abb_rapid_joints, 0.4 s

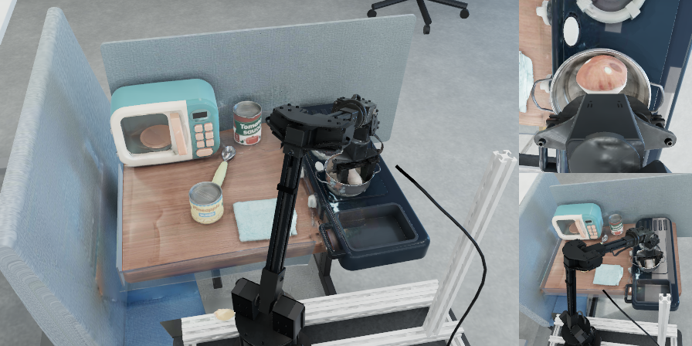R joints -39 22 4 3 64 -49, 290 -230 80, 0 -1 -100, 14 -99 1, 38. Camera -401 85 763, 73 -13 -67, -18 -98 0
MoveAbsJ [-39.4,21.7,3.6,3.1,64.1,-48.9], vmax, fine, tool0;
g_MoveTo 38.4;

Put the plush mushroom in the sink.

MoveAbsJ [-39.2,21.9,3.5,2.9,65.0,-48.9], vmax, fine, tool0;
